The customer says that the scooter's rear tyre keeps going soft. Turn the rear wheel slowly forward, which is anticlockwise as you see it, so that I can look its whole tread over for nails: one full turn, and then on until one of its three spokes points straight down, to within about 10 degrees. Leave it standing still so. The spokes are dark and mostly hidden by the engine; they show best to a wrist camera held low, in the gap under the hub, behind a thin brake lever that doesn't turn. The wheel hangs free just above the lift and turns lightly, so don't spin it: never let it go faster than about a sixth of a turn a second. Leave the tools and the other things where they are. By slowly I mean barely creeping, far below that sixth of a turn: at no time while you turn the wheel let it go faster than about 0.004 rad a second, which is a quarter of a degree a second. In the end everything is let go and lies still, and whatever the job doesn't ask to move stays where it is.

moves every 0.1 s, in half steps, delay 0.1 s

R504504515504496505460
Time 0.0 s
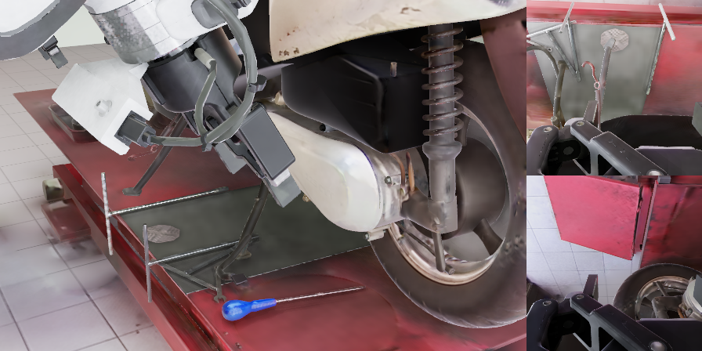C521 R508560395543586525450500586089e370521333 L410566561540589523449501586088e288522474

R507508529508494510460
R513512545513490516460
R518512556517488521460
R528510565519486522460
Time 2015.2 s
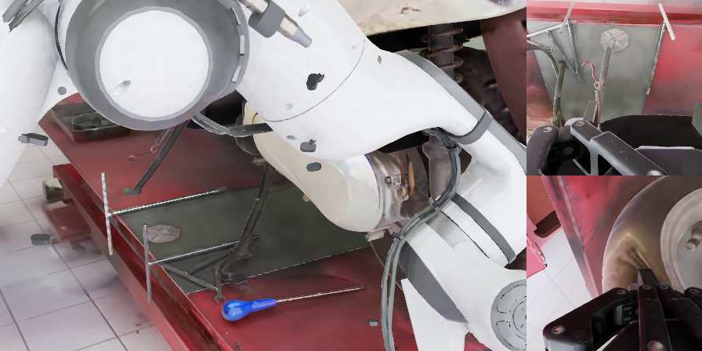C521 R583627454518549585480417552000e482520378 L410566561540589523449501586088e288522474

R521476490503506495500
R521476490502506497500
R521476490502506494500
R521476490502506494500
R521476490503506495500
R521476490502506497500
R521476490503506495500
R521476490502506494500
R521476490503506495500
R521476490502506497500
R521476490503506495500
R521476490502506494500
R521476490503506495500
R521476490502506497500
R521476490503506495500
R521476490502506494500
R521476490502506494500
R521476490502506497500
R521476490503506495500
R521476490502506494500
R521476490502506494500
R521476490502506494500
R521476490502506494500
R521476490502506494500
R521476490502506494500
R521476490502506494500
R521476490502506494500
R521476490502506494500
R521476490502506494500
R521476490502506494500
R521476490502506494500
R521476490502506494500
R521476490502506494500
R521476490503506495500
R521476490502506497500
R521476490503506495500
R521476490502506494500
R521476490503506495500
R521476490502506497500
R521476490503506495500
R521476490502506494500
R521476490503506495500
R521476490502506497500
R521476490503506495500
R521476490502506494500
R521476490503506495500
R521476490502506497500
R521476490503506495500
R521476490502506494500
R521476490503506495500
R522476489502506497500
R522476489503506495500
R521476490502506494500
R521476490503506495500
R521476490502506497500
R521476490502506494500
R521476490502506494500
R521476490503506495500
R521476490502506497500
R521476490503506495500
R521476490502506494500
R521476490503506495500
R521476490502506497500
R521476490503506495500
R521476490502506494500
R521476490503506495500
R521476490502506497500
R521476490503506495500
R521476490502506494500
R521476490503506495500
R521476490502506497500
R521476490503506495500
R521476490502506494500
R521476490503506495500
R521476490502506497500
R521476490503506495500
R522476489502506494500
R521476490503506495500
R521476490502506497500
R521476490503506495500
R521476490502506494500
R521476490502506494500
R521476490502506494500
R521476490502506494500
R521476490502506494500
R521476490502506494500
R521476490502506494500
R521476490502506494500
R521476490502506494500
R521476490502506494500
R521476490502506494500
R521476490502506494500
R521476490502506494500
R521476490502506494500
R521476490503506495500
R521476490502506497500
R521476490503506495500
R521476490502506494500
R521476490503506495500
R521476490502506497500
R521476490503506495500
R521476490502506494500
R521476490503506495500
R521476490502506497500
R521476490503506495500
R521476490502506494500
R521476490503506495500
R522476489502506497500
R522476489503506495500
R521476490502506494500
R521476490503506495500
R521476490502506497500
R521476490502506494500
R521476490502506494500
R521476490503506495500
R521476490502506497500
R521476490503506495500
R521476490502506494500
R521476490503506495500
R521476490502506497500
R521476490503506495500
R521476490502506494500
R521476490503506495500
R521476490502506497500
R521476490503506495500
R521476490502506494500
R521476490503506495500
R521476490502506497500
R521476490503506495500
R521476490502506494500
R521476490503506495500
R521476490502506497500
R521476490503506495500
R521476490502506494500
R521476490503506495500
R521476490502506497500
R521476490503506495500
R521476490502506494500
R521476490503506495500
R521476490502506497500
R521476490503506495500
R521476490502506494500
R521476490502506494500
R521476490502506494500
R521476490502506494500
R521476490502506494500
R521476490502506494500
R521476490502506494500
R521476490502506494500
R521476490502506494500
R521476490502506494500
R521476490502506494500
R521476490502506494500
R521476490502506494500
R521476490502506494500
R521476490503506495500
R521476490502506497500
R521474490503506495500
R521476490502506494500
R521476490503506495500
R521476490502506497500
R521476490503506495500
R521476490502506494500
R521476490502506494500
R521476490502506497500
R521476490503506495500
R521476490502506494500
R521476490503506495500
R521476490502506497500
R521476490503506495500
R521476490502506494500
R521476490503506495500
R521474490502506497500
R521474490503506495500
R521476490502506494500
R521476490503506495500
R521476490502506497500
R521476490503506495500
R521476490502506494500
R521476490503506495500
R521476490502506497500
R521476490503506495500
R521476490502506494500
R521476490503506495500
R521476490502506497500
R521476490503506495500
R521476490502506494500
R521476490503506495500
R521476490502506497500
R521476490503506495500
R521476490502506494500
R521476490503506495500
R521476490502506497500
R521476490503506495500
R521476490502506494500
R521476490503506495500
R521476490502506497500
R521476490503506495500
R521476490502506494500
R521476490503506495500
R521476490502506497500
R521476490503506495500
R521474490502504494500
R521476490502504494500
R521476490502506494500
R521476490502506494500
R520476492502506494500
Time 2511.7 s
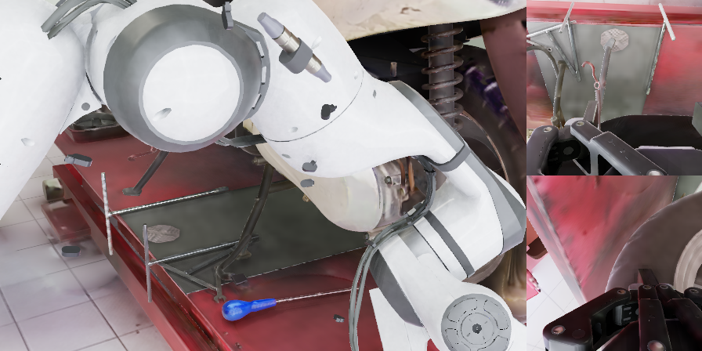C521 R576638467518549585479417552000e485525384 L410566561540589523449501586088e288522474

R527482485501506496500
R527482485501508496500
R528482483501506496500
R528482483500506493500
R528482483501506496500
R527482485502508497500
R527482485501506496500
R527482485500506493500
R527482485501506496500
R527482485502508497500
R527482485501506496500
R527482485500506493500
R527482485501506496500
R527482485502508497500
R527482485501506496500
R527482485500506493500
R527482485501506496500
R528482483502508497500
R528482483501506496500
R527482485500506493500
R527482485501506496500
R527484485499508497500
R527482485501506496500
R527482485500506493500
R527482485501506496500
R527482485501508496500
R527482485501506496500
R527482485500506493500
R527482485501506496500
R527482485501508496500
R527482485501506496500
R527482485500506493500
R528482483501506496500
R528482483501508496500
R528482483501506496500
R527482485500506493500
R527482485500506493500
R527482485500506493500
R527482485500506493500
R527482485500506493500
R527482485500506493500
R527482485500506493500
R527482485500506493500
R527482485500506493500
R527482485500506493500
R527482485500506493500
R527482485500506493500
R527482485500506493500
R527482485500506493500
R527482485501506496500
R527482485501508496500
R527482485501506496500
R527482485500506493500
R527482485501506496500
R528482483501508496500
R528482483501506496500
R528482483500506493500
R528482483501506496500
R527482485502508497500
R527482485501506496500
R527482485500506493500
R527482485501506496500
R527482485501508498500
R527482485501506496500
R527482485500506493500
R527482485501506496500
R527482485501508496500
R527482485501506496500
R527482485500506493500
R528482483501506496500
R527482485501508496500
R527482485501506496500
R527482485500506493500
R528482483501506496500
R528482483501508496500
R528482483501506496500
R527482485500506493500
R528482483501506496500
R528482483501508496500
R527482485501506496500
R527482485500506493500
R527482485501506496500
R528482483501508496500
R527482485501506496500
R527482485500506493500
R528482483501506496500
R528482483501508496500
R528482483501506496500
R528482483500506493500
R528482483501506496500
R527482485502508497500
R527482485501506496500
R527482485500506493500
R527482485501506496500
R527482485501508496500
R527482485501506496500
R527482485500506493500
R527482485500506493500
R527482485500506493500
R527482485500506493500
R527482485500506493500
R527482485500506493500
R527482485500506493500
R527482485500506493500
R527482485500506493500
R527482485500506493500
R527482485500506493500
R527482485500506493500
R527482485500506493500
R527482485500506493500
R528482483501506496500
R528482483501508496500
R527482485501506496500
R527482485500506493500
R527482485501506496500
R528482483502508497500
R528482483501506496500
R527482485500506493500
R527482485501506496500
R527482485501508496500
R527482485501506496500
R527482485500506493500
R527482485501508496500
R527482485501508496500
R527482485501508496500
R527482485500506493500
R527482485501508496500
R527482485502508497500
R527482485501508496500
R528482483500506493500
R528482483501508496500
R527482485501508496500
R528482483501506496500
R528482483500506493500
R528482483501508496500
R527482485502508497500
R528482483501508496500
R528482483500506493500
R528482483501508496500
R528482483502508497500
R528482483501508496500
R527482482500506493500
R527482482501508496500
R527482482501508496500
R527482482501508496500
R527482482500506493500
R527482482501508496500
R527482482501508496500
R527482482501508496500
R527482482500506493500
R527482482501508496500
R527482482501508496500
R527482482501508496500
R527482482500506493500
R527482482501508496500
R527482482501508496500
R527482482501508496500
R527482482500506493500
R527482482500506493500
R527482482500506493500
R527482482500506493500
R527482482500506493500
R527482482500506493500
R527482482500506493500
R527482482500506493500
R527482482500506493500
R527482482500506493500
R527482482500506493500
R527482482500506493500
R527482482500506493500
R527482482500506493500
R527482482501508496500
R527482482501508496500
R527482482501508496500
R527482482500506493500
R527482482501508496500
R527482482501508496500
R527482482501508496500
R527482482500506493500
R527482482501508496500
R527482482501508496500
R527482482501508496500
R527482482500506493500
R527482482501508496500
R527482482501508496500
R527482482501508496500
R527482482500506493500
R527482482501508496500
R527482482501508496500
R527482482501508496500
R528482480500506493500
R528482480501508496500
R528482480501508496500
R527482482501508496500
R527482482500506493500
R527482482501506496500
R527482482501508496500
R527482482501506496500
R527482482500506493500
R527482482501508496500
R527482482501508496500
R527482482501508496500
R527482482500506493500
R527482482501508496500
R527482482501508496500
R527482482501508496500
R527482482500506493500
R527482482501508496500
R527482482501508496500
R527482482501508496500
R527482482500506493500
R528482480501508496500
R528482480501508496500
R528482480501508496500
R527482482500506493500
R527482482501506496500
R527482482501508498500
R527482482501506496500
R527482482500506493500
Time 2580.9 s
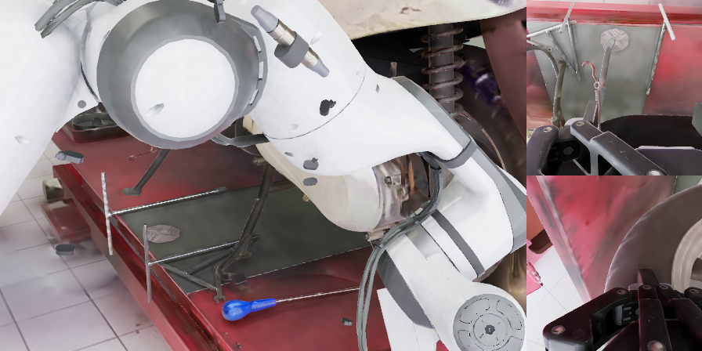C521 R577637464518549585479417552000e485525382 L410566561540589523449501586088e288522474

R526480484501508496500
R524480482501506496500
R524480482500506493500
R527480482501506496500
R525480481501508496500
R526480484501508496500
R526480484500506493500
R526480484501508496500
R526480484501508498500
R526480484501508496500
R524480482500506493500
R524480482501506496500
R524480482501508496500
R524480482501506496500
R525480481500506493500
R525480481500506493500
R524480482500506493500
R524480482500506493500
R524480482500506493500
R524480482500506493500
R524480482500506493500
R524480482500506493500
R524480482500506493500
R524480482500506493500
R524480482500506493500
R524480482500506493500
R524480482500506493500
R524480482500506493500
R524480482501506496500
R524480482501508496500
R524480482501506496500
R524480482500506493500
R524480482501506496500
R525480481501508496500
R525480481501506496500
R524480482500506493500
R526480484501506496500
R526480484501508496500
R526480484501506496500
R526480484500506493500
R524480482501506496500
R524480482501508496500
R524480482501506496500
R524480482500506493500
R524480482501506496500
R524480482501508496500
R524480482501506496500
R524480482500506493500
R525480481501506496500
R525480481501508496500
R524480482501506496500
R526480484500506493500
R526480484501506496500
R526480484501508496500
R526480484501506496500
R526480484500506493500
R526480484501506496500
R526480484501508496500
R526480484501506496500
R526480484500506493500
R526480484501506496500
R524480482501508496500
R526480484501506496500
R526480484500506493500
R524480482501506496500
R524480482502508497500
R526480484501506496500
R526480484500506493500
R526480484501506496500
R526480484501508496500
R526480484501506496500
R526480484500506493500
R526480484501506496500
R526480484502508497500
R526480484501506496500
R526480484500506493500
R526480484500506493500
R526480484500506493500
R526480484500506493500
R526480484500506493500
R526480484500506493500
R526480484500506493500
R526480484500506493500
R526480484500506493500
R526480484500506493500
R526480484500506493500
R526480484500506493500
R526480484500506493500
R526480484500506493500
R526480484501506496500
R526480484501508496500
R526480484501506496500
R526480484500506493500
R526480484501506496500
R526480484502508497500
R526480484501506496500
R526480484500506493500
R526480484501506496500
R526480484502508497500
R526480484501506496500
R526480484500506493500
R526480484501506496500
R526480484501508496500
R526480484501508496500
R526480484500506493500
R526480484501508496500
R526480484502508497500
R526480484501508496500
R526480484500506493500
R526480484501508496500
R526480484501508496500
R526480484501508496500
R526480484500506493500
R526480484501508496500
R524480482501508496500
R526480484501508496500
R526480484500506493500
R524480482501508496500
R525480481501508496500
R526480484501508496500
R526480484500506493500
R527480482501508496500
R525480481501508496500
R527480482501508496500
R525480481500506493500
R525480481501508496500
R525480481501508496500
R525480481501506496500
R525480481500506493500
R525480481501506496500
R527480482502508497500
R526480484501508496500
R526480484500506493500
R526480484501508496500
R526480484499508497500
R526480484501508496500
R526480484500506493500
R526480484500506493500
R526480484500506493500
R526480484500506493500
R526480484500506493500
R526480484500506493500
R526480484500506493500
R526480484500506493500
R526480484500506493500
R526480484500506493500
R526480484500506493500
R526480484500506493500
R526480484500506493500
R526480484500506493500
R526480484501506496500
R526480484501508496500
R526480484501506496500
R526480484500506493500
R526480484501506496500
R526480484501508496500
R526480484501506496500
R526480484500506493500
R526480484501506496500
R526480484501508496500
R526480484501506496500
R526480484500506493500
R526480484501506496500
R526480484501508496500
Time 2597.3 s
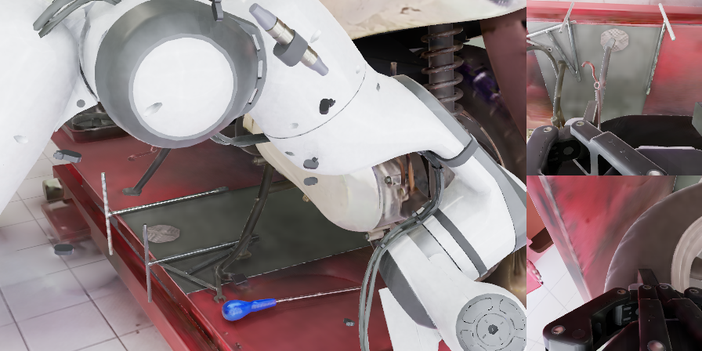C521 R578636463518549585479417552000e485524382 L410566561540589523449501586088e288522474

R526480484501506496500
R526480484500506493500
R526480484501506496500
R526480484501508496500
R526480484501506496500
R526480484500506493500
R526480484501506496500
R526480484501508496500
R526480484501506496500
R526480484500506493500
R526480484501506496500
R526480484501508496500
R526480484501508496500
R526480484500506493500
R526480484501508496500
R526480484501508496500
R526480484501508496500
R526480484500506493500
R527480482501508496500
R525480481501508496500
R527480482501508496500
R527480482500506493500
R525480481501508496500
R527480482501508496500
R525480481501508496500
R525480481500506493500
R527480482501508496500
R525480481501508496500
R525480481501508496500
R525480481500506493500
R525480481501508496500
R525480481501508496500
R525480481501508496500
R525480481500506493500
R525480481500506493500
R525480481500506493500
R525480481500506493500
R525480481500506493500
R525480481500506493500
R525480481500506493500
R525480481500506493500
R525480481500506493500
R525480481500506493500
R525480481500506493500
R527480482500506493500
R525480481500506493500
R525480481500506493500
R525480481501506496500
R527480482501508496500
R527480482501508496500
R527480482500506493500
R527480482501508496500
R525480481502508497500
R527480482501508496500
R527480482500506493500
R526480484501508496500
R526480484499508497500
R526480484501508496500
R526480484500506493500
R526480484501506496500
R525480481501508496500
R527480482501506496500
R524480482500506493500
R525480481501506496500
R526480484501508496500
R526480484501506496500
R526480484500506493500
R526480484501506496500
R526480484501508496500
R526480484501506496500
R526480484500506493500
R526480484501506496500
R526480484501508496500
R526480484501506496500
R526480484500506493500
R526480484501506496500
R526480484501508496500
R526480484501506496500
R526480484500506493500
R527480482501506496500
R527480482501508496500
R526480484501508496500
R526480484500506493500
R526480484501508496500
R526480484502508497500
R526480484501508496500
R526480484500506493500
R526480484501508496500
R527480482502508497500
R527480482501508496500
R527480482500506493500
R526480484501508496500
R526480484501508496500
R527480482501508496500
R527480482500506493500
R525480481500506493500
R527480482500506493500
R527480482500506493500
R527480482500506493500
R527480482500506493500
R527480482500506493500
R527480482500506493500
R527480482500506493500
R527480482500506493500
R527480482500506493500
R527480482500506493500
R527480482500506493500
R527480482500506493500
R527480482501508496500
R527480482501508496500
R527480482501508496500
R527480482500506493500
R525480481501508496500
R527480482501508496500
R525478481501508496500
R525478481500506493500
R525478481501508496500
R527480482501508496500
R526480484501506496500
R526480484500506493500
R526480484501506496500
R526480484502508497500
R526480484501506496500
R526480484500506493500
R526480484501506496500
R526480484502508497500
R526480484501506496500
R526480484500506493500
R526480484501506496500
R526480484501508498500
R526480484501506496500
R526480484500506493500
R526480484501506496500
R526480484501508496500
R526480484501506496500
R526480484500506493500
R526480484501506496500
R526480484501508496500
R526480484501506496500
R526480484500506493500
R526480484501506496500
R526480484501508496500
R526480484501506496500
R526480484500506493500
R526480484501506496500
R526480484501508496500
R526480484501506496500
R526480484500506493500
R526480484501506496500
R524480482501508496500
R526480484501506496500
R526480484500506493500
R525480481501506496500
R527480482501508496500
R526480484501506496500
R526480484500506493500
R526480484500506493500
R526480484500506493500
R526480484500506493500
R526480484500506493500
R526480484500506493500
R526480484500506493500
R526480484500506493500
R526480484500506493500
R526480484500506493500
R526480484500506493500
R526480484500506493500
R526480484500506493500
R526480484500506493500
R526480484501506496500
R526480484501508496500
R526480484501506496500
R526480484500506493500
R526480484501506496500
R527480482501508496500
R526480484501506496500
R526478484500506493500
R526480484501506496500
R526480484502508497500
R526480484501506496500
R526480484500506493500
R526480484501506496500
R526480484501508496500
R526480484501506496500
R526480484500506493500
R526478484501506496500
R527478482502508497500
R526480484501506496500
R526480484500506493500
R526480484501506496500
R526480484501508496500
R526480484501506496500
R526480484500506493500
R526480484501506496500
R526480484501508496500
R526480484501506496500
R526480484500506493500
R526480484501506496500
R526480484501508496500
R526480484501506496500
R526480484500506493500
R526480484501506496500
R526480484501508496500
R526480484501506496500
R526480484500506493500
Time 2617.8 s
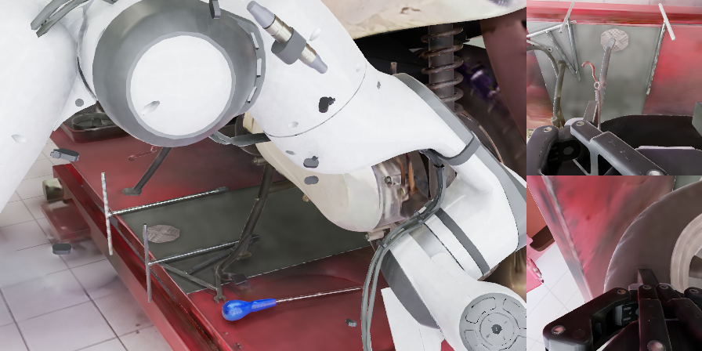C521 R578635462518549585479417552000e485524382 L410566561540589523449501586088e288522474

R526480484501506496500
R526480484502508497500
R526480484501506496500
R526478484500506493500
R526480484501506496500
R526480484502508497500
R526480484501508496500
R526480484500506493500
R526480484501508496500
R526480484501508496500
R526480484501508496500
R526480484500506493500
R526480484500506493500
R526480484500506493500
R526480484500506493500
R526480484500506493500
R526480484500506493500
R526480484500506493500
R526480484500506493500
R526480484500506493500
R526480484500506493500
R526480484500506493500
R526480484500506493500
R526480484500506493500
R526480484500506493500
R526480484501508496500
R526480484502508497500
R526480484501508496500
R526478484500506493500
R526478484501508496500
R526480484501508496500
R526478484501508496500
R526478484500506493500
R527478482501508496500
R527478482501508496500
R527478482501508496500
R527478482500506493500
R527478482501508496500
R527478482502508497500
R527478482501508496500
R527478482500506493500
R526478484501506496500
R526478484501508496500
R526480484501508496500
R526480484500506493500
R526480484501508496500
R526480484502508497500
R526480484501508496500
R526478484500506493500
R526480484501508496500
R526480484502508497500
R526478484501508496500
R526478484500506493500
R526478484501508496500
R526478484502508497500
R526478484501508496500
R526478484500506493500
R526478484501508496500
R526478484501508496500
R526478484501508496500
R526478484500506493500
R527478482501508496500
R527478482501508496500
R525478481501508496500
R527478482500506493500
R527478482501508496500
R527478482502508497500
R527478482501508496500
R526478484500506493500
R526478484501506496500
R526478484501508496500
R526478484501508496500
R526480484500506493500
R526480484500506493500
R526480484500506493500
R526480484500506493500
R526480484500506493500
R526480484500506493500
R526480484500506493500
R526480484500506493500
R526480484500506493500
R526480484500506493500
R526480484500506493500
R526480484500506493500
R526480484500506493500
R526480484500506493500
R526480484501508496500
R526480484502508497500
R526478484501508496500
R526478484500506493500
R526478484501508496500
R526478484502508497500
R526478484501508496500
R526478484500506493500
R526478484501506496500
R526478484501508496500
R526478484501508496500
R526478484500506493500
R526478484501508496500
R526478484502508497500
R526478484501508496500
R526478484500506493500
R526478484501508496500
R526478484502508497500
R526478484501508496500
R526478484500506493500
R526478484501506496500
R526478484501508496500
R526478484501506496500
R526478484500506493500
R526478484501508496500
R526478484502508497500
R526478484501508496500
R526478484500506493500
R526478484501508496500
R526478484502508497500
R526478484501508496500
R526478484500506493500
R526478484501506496500
R526478484502508497500
R526478484501508496500
R526478484500506493500
R526478484501508496500
R526478484502508497500
R526478484501506496500
R526478484500506493500
R526478484501506496500
R526480484502508497500
R526480484501508496500
R526480484500506493500
R526480484501508496500
R526480484502508497500
R526478484501508496500
R526478484500506493500
R526478484500506493500
R526478484500506493500
R526478484500506493500
R526478484500506493500
R526478484500506493500
R526478484500506493500
R526478484500506493500
R526478484500506493500
R526478484500506493500
R526478484500506493500
R526478484500506493500
R526478484500506493500
R526478484500506493500
R526478484501508496500
R526478484502508497500
R526478484501508496500
R526478484500506493500
R526478484501506496500
R526478484502508497500
R526478484501508496500
R526478484500506493500
R526478484501506496500
R526478484502508497500
R526480484501508496500
R526480484500506493500
R526480484501508496500
R526480484502508497500
R526480484501508496500
R526480484500506493500
R526478484501508496500
R526478484502508497500
R526478484501506496500
R526478484500506493500
R526478484501506496500
R526480484502508497500
R526480484501508496500
R526480484500506493500
R526480484501508496500
R526480484502508497500
R526480484501508496500
R526478484500506493500
R526480484501508496500
R526480484502508497500
R526480484501508496500
R526478484500506493500
R526478484501508496500
R526478484502508497500
R526478484501508496500
R526478484500506493500
R526478484501506496500
R526478484502508497500
R526478484501508496500
R526478484500506493500
R526480484501506496500
R526480484501508496500
R526478484501506496500
R526478484500506493500
R526478484501508496500
R526480484502508497500
R526480484501508496500
R526478484500506493500
R526478484500506493500
R526478484500506493500
R526478484500506493500
R526478484500506493500
R526478484500506493500
R526480484500506493500
R526478484500506493500
R526478484500506493500
R526480484500506493500
R526478484500506493500
R526478484500506493500
R526478484500506493500
R526480484500506493500
R526480484501508496500
R526478484502508497500
R526478484501508496500
R526478484500506493500
R526478484501508496500
R526478484502508497500
R526478484501506496500
R526478484500506493500
R526478484501506496500
R526478484502508497500
R526480484501508496500
R526480484500506493500
R526480484501508496500
R526478484502508497500
R526478484501508496500
R526478484500506493500
R526478484501506496500
R526478484502508497500
R526478484501506496500
R526480484500506493500
R526480484501506496500
R526480484502508497500
R526480484501506496500
R526480484500506493500
R526480484501506496500
R526480484502508497500
R526480484501506496500
R526478484500506493500
R526480484501506496500
R526480484502508497500
R526480484501508496500
R526480484500506493500
R526480484501508496500
R526480484502508497500
R526480484501506496500
R526478484500506493500
R526478484501506496500
R526478484502508497500
R526480484501508496500
R526480484500506493500
R526480484501508496500
R526480484502508497500
R526480484501508496500
R526478484500506493500
R526480484501506496500
R526480484502508497500
R526478484501508496500
R526478484500506493500
R526478484500506493500
R526478484500506493500
R526478484500506493500
R526478484500506493500
R526478484500506493500
R526478484500506493500
R526480484500506493500
R526478484500506493500
R526478484500506493500
R526478484500506493500
R526478484500506493500
R526480484500506493500
R526480484500506493500
R526478484501506496500
R526478484502508497500
R526478484501508496500
R526478484500506493500
R526480484501506496500
R526480484502508497500
R526478484501506496500
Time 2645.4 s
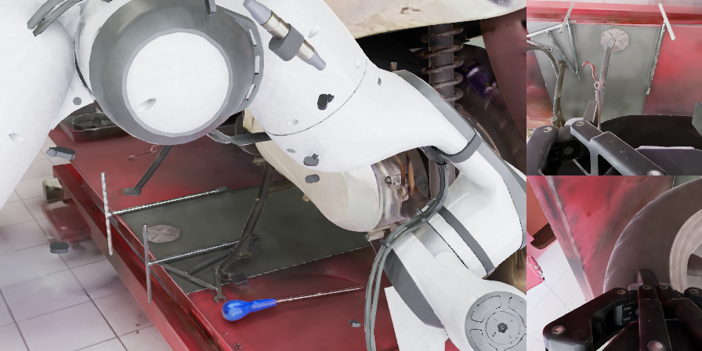C521 R579634461518549585479417552000e484523381 L410566561540589523449501586088e288522474

R526478484500506493500
R526478484501506496500
R525480485502508497500
R525480485501508496500
R525480485500506493500
R525480485501508496500
R525480485502508497500
R526480484501508496500
R526480484500506493500
R526480484501508496500
R526478484502508497500
R526478484501508496500
R526478484500506493500
R524478482501506496500
R524478482502508497500
R526478484501508496500
R525480485500506493500
R525480485501508496500
R525480485502508497500
R526480484501508496500
R526478484500506493500
R526478484501508496500
R526478484502508497500
R524478482501506496500
R524478482500506493500
R524478482501506496500
R523480484502508497500
R523480484501508496500
R523480484500506493500
R523480484501508496500
R523478484502508497500
R523478484501508496500
R524478482500506493500
R524478482501508496500
R524478482502508497500
R524478482501508496500
R524478482500506493500
R524478482501506496500
R524478482502508497500
R524478482501508496500
R523478484500506493500
R523480484500506493500
R523480484500506493500
R523480484500506493500
R523480484500506493500
R523480484500506493500
R523480484500506493500
R523480484500506493500
R523480484500506493500
R523480484500506493500
R523480484500506493500
R523480484500506493500
R523480484500506493500
R523480484500506493500
R523480484501508496500
R523480484502508497500
R523478484501508496500
R523478484500506493500
R524478482501508496500
R524478482502508497500
R524478482501508496500
R524478482500506493500
R524478482501506496500
R524478482501508496500
R524478482501508496500
R523478484500506493500
R524478482501508496500
R524478482502508497500
R524478482501508496500
R524478482500506493500
R524478482501508496500
R524478482502508497500
R524478482501508496500
R524478482500506493500
R524478482501506496500
R524478482501508496500
R524478482501508496500
R524478482500506493500
R524478482501508496500
R524478482502508497500
R524478482501508496500
R524478482500506493500
R524478482501508496500
R524478482502508497500
R524478482501508496500
R524478482500506493500
R524478482501508496500
R524478482501508496500
R524478482501506496500
R524478482500506493500
R524478482501508496500
R524478482502508497500
R524478482501508496500
R524478482500506493500
R524478482501508496500
R524478482502508497500
R524478482501508496500
R524478482500506493500
R524478482501508496500
R524478482501508496500
R524478482501508496500
R524478482500506493500
R524478482500506493500
R524478482500506493500
R524478482500506493500
R524478482500506493500
R524478482500506493500
R524478482500506493500
R524478482500506493500
R524478482500506493500
R524478482500506493500
R524478482500506493500
R524478482500506493500
R524478482500506493500
R524478482500506493500
R524478482501508496500
R524478482502508497500
R524478482501508496500
R524478482500506493500
R524478482501506496500
R524478482501508496500
R524478482501506496500
R524478482500506493500
R524478482501508496500
R524478482502508497500
R524478482501508496500
R524478482500506493500
R524478482501508496500
R524478482502508497500
R524478482501508496500
R524478482500506493500
R524478482501508496500
R524478482502508497500
R524478482501508496500
R524478482500506493500
R524478482502506494500
R524478482502508497500
R524478482502506494500
R524478482500506493500
R524478482501506496500
R524478482501508496500
R524478482501508496500
R523478484500506493500
R524478482501508496500
R524478482501508496500
R524478482501508496500
R524478482500506493500
R524478482501508496500
R524478482501508496500
R524478482501508496500
R524478482500506493500
R524478482501508496500
R524478482501508496500
R524478482501508496500
R524478482500506493500
R524478482501508496500
R524478482501508496500
R524478482501508496500
R524478482500506493500
R524478482501508496500
R524478482501508496500
R524478482501508496500
R524478482500506493500
R524478482500506493500
R524478482500506493500
R524478482500506493500
R524478482500506493500
R524478482500506493500
R524478482500506493500
R524478482500506493500
R524478482500506493500
R524478482500506493500
R524478482500506493500
R524478482500506493500
R524478482500506493500
R524478482500506493500
R524478482501508496500
R524478482501508496500
R524478482501508496500
R524478482500506493500
R524478482501508496500
R524478482501508496500
R524478482501508496500
R524478482500506493500
R524478482501508496500
R524478482501508496500
R524478482501508496500
R524478482500506493500
R524478482501508496500
R524478482501508496500
R524478482501508496500
R524478482500506493500
R524478482501508496500
R524476482501508496500
R524476482501508496500
R524476482500506493500
R524478482501508496500
R524478482501508496500
R524478482501506496500
R524478482500506493500
R524478482501506496500
R524478482502508497500
R524478482501508496500
R524478482500506493500
R524478482501508496500
R524478482502508497500
R524478482501508496500
R524478482500506493500
R524478482501508496500
R524478482501508496500
R524478482501508496500
R524478482500506493500
R524478482501508496500
R524478482501508496500
R524478482501508496500
R524478482500506493500
R524478482501508496500
R524478482501508496500
R524478482501508496500
R524478482500506493500
R524478482501508496500
R524478482501508496500
R524476482501508496500
R524476482500506493500
R524476482500506493500
R524476482500506493500
R524478482500506493500
R524478482500506493500
R524478482500506493500
R524478482500506493500
R524478482500506493500
R524478482500506493500
R524478482500506493500
R524478482500506493500
R524478482500506493500
R524478482500506493500
R524478482500506493500
R524478482501508496500
R524478482502508497500
R524478482501508496500
R524478482500506493500
R524478482501508496500
R524478482502508497500
R524478482501508496500
R524478482500506493500
R524478482501508496500
R524478482502508497500
R524478482501508496500
R524478482500506493500
R524478482501506496500
R524478482502508497500
R524478482501508496500
R524478482500506493500
R524478482501508496500
R524478482502508497500
R524478482501508496500
R524478482500506493500
R524478482501506496500
R524478482501508496500
R524478482501508496500
R524478482500506493500
R524478482501508496500
R524478482502508497500
R524478482501508496500
R524478482500506493500
R524478482501506496500
R524478482502508497500
R524478482501508496500
R524478482500506493500
R524478482501508496500
R524478482501508496500
R524478482501508496500
R524478482500506493500
R524478482501508496500
R524478482501508496500
R524478482501508496500
R524478482500506493500
R524478482501508496500
R524476482501508496500
R524476482501508496500
R524476482500506493500
R524476482501508496500
R524478482502508497500
R524478482501506496500
R524478482500506493500
R524478482500506493500
R524478482500506493500
R524478482500506493500
R524478482500506493500
R524478482500506493500
R524478482500506493500
R524478482500506493500
R524478482500506493500
R524478482500506493500
R524478482500506493500
R524478482500506493500
R524478482500506493500
R524478482500506493500
R524478482501508496500
R524478482502508497500
R524478482501508496500
R524478482500506493500
R524478482501506496500
R524478482502508497500
R524478482501508496500
R524478482500506493500
R524478482501506496500
R524478482502508497500
R524478482501508496500
R524478482500506493500
R524478482501506496500
R524478482502508497500
R524478482501508496500
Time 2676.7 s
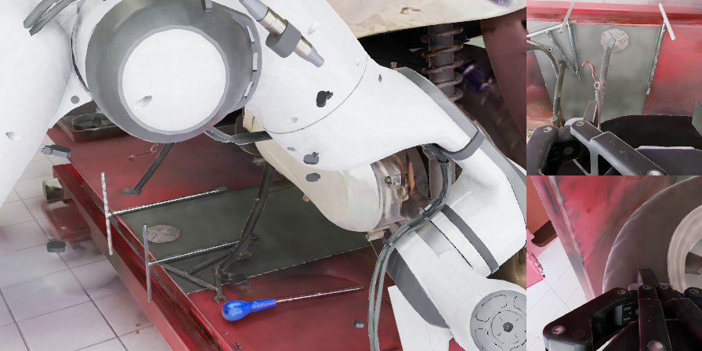C521 R580633460518549585479417552000e484523380 L410566561540589523449501586088e288522474

R524478482500506493500
R524478482501508496500
R524478482501508496500
R524478482501508496500
R524478482500506493500
R524478482501508496500
R524478482501508496500
R524478482501508496500
R524478482500506493500
R524478482501506496500
R524478482501508496500
R524478482501508496500
R524478482500506493500
R524478482501508496500
R524478482502508497500
R524478482501508496500
R524478482500506493500
R524478482501508496500
R524478482502508497500
R524478482501508496500
R524478482500506493500
R524478482501506496500
R524478482501508496500
R524478482501508496500
R524478482500506493500
R524478482501508496500
R524478482502508497500
R524478482501508496500
R524478482500506493500
R524478482501506496500
R524478482502508497500
R524478482501508496500
R524478482500506493500
R524478482500506493500
R524478482500506493500
R524478482500506493500
R524478482500506493500
R524478482500506493500
R524478482500506493500
R524478482500506493500
R524478482500506493500
R524478482500506493500
R524478482500506493500
R524478482500506493500
R524478482500506493500
R524478482500506493500
R524478482501508496500
R524478482501508496500
R524478482501508496500
R524478482500506493500
R524478482501508496500
R524478482501508496500
R524478482501508496500
R524478482500506493500
R524478482501508496500
R524478482501508496500
R524478482501508496500
R524478482500506493500
R524478482501508496500
R524478482501508496500
R524476482501508496500
R524476482500506493500
R524476482501508496500
R524476482502508497500
R524478482501508496500
R524478482500506493500
R524478482501506496500
R524476482501508496500
R524478482501506496500
R524478482500506493500
R524478482501506496500
R524478482502508497500
R524478482501508496500
R524478482500506493500
R524478482501506496500
R524478482502508497500
R524478482501508496500
R524478482500506493500
R524478482501508496500
R524478482502508497500
R524478482501508496500
R524478482500506493500
R524478482501506496500
R524478482502508497500
R524478482501506496500
R524478482500506493500
R524478482501506496500
R523478484502508497500
R523478484501508496500
R524478482500506493500
R523478484501508496500
R523478484502508497500
R523478484501508496500
R523478484500506493500
R523478484500506493500
R523478484500506493500
R523478484500506493500
R523478484500506493500
R523478484500506493500
R523478484500506493500
R523478484500506493500
R523478484500506493500
R523478484500506493500
R523478484500506493500
R523478484500506493500
R523478484500506493500
R523478484500506493500
R523478484501508496500
R523478484502508497500
R524478482501508496500
R524478482500506493500
R524478482501506496500
R524478482501508496500
R524478482501508496500
R524478482500506493500
R523478484501508496500
R524478482502508497500
R524478482501508496500
R524478482500506493500
R524478482501506496500
R524478482502508497500
R524478482501508496500
R524478482500506493500
R523478484501506496500
R523478484502508497500
R524478482501508496500
R524478482500506493500
R524478482501506496500
R524478482501508496500
R524478482501508496500
R524478482500506493500
R524478482501508496500
R524478482502508497500
R524478482501508496500
R524478482500506493500
R524478482501506496500
R524478482502508497500
R524478482501508496500
R524478482500506493500
R524478482501506496500
R523478484502508497500
R524478482501508496500
R523478484500506493500
R523478484501508496500
R524478482502508497500
R524478482501508496500
R524478482500506493500
R524478482501506496500
R524478482501508496500
R524478482501506496500
R524478482500506493500
R524478482501508496500
R523478484502508497500
R523478484501508496500
R524478482500506493500
R524478482500506493500
R524478482500506493500
R524478482500506493500
R524478482500506493500
R524478482500506493500
R524478482500506493500
R524478482500506493500
R524478482500506493500
R524478482500506493500
R524478482500506493500
R523478484500506493500
R524478482500506493500
R524478482500506493500
R524478482501508496500
R524478482502508497500
R524478482501508496500
R524478482500506493500
R524478482501506496500
R524478482502508497500
R524478482501508496500
R524478482500506493500
R523478484501506496500
R523478484502508497500
R524478482501506496500
R524478482500506493500
R524478482501506496500
R523478484502508497500
R523478484501508496500
R523478484500506493500
R524478482501508496500
R524478482502508497500
R524478482501508496500
R524478482500506493500
R524478482501506496500
R524478482502508497500
R524478482501506496500
R524478482500506493500
R523478484501506496500
R523478484502508497500
R523478484501508496500
R523478484500506493500
R523478484501508496500
R523478484502508497500
R523478484501506496500
R524478482500506493500
R524478482501506496500
R523478484502508497500
R523478484501508496500
R523478484500506493500
R523478484501506496500
R523478484502508497500
R523478484501506496500
R523478484500506493500
R524478482501506496500
R524478482502508497500
R524478482501506496500
R523478484500506493500
R523478484501506496500
R523478484502508497500
R523478484501508496500
R523478484500506493500
R523478484500506493500
R523478484500506493500
R523478484500506493500
R523478484500506493500
R523478484500506493500
R523478484500506493500
R523478484500506493500
R523478484500506493500
R523478484500506493500
R523478484500506493500
R523478484500506493500
R523478484500506493500
R523478484500506493500
R523478484501506496500
R523478484502508497500
R523478484501506496500
R524478482500506493500
R523478484502506494500
R523478484502508497500
R524478482502506494500
R524478482500506493500
R524478482502506494500
R524478482501508496500
R524478482502506494500
R524476482500506493500
R524476482501506496500
R524478482501508496500
R523478484501508496500
R523478484500506493500
R523478484501508496500
R523478484502508497500
R523478484501508496500
R523478484500506493500
R523478484501508496500
R523478484502508497500
R523478484501508496500
R523478484500506493500
R523478484501508496500
R523478484502508497500
R523478484501508496500
R523476484500506493500
R524476482502508494500
R524476482502508497500
R524476482502508494500
R524476482500506493500
R523476484502506494500
R524476482502508497500
R524476482502506494500
R523476484500506493500
R523478484501506496500
R523478484501508496500
R523478484501506496500
R523478484500506493500
R523478484501506496500
R523478484501508496500
R523476484501506496500
R523478484500506493500
R523476484501506496500
R523478484501508496500
R523478484501508496500
R523478484500506493500
R523478484500506493500
R523478484500506493500
R523478484500506493500
R523478484500506493500
R523478484500506493500
R523478484500506493500
R523478484500506493500
R523478484500506493500
R523478484500506493500
R523478484500506493500
R523478484500506493500
R523478484500506493500
R523478484500506493500
R523478484501508496500
R523478484501508496500
R523478484501508496500
R523476484500506493500
R523476484501508496500
R523476484501508496500
R524476482501508496500
R524476482500506493500
R524476482501508496500
R524476482501508496500
R523476484501508496500
R524476482500506493500
R524476482501508496500
R524476482502508497500
R524476482501508496500
R524476482500506493500
R524476482502506494500
R524476482501508496500
R524476482501506496500
R523476484500506493500
R523476484501506496500
